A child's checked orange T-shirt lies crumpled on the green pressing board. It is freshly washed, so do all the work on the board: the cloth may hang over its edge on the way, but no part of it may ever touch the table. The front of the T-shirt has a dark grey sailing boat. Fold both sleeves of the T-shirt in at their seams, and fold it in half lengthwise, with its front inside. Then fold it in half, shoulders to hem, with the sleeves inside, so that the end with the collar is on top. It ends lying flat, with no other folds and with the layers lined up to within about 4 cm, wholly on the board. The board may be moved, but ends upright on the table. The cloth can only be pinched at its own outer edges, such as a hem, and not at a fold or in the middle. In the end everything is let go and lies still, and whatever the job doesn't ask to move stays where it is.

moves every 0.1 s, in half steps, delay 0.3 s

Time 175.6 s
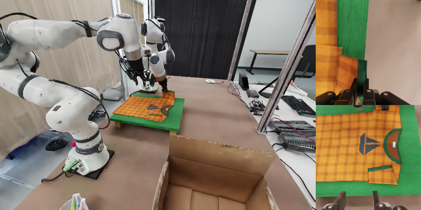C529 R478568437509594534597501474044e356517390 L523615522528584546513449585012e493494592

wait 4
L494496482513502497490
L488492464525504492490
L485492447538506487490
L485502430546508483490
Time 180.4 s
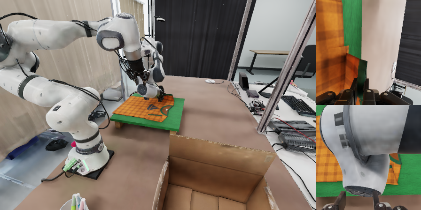C529 R478568437509594534597501474044e356517390 L518617508544545578508412547012e487530555

R505472448504490501500 L499504498
R505460423504486501500 L499504498
R502468435502490500500 L499504498
R511468431501488502500 L498506493500502500490
R519470424501486502500 L497508489500504502490
R526470420501484504500 L495510486
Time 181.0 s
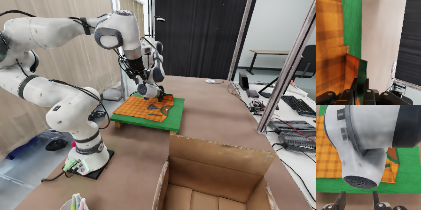C529 R479565432508592537598500478044e356517389 L518617508544545578508412547012e487530555

R546472423505480505500 L496512483501504502490
R566474428506474508500 L495512480501506502490
R574480434508472508500 L496514476501506502490
R586486437508470510500 L495520470
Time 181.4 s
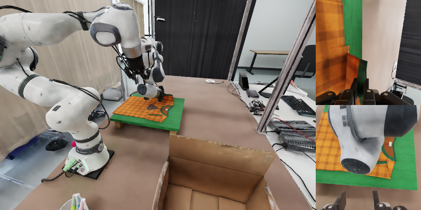C529 R480561422508591541599498485044e358514387 L518617508544546577509412547012e487530555

R594490439508470510500 L494524466
R600492439508470510500e655398457 L493528461
R580494454504478509500e625424464 L494524466
R582494453504476507500 L497518472502502499517
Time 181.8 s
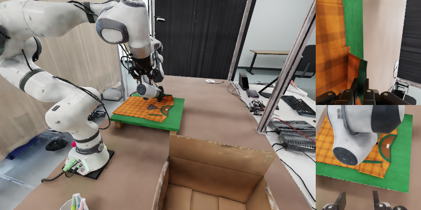C529 R487558415504589545600498496044e366506385 L517618507544546577511412547012e487530555

R582494453504474507500 L499510479503502497517
R589492448507470506500 L500504484503502497517
R570496458504476507500 L500500485505502497508
R575500455506476508500 L499498487
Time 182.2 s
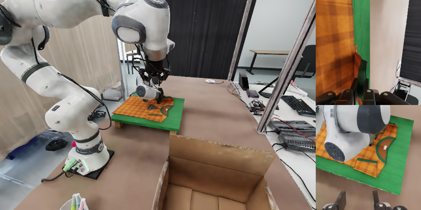C529 R500557407496586550600499509044e383494380 L516621504544548576512413547016e486534553

R578502452506474508500 L498498491
R588500446506470508500 L498498493
R571502454504476509500 L499498496
R552506466500484508500 L493486486495500503500
